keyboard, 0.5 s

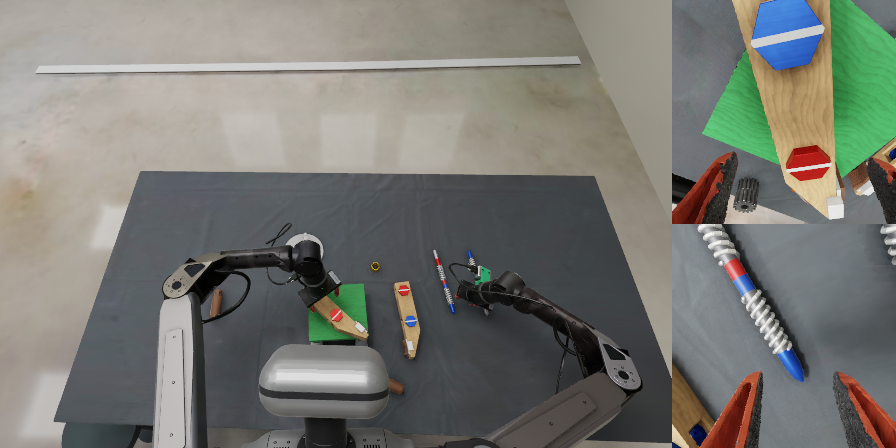R 372 1136 378, -16 97 21, 90 23 -37, 38. L -47 1033 340, 14 98 -12, 82 -5 57, 70. Camera 1212, -1 87 50, 100 2 0

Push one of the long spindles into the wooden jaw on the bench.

R> d21 r1 w18 i6 q7 l5 L> a9 f1 w9 k5 q9 z2
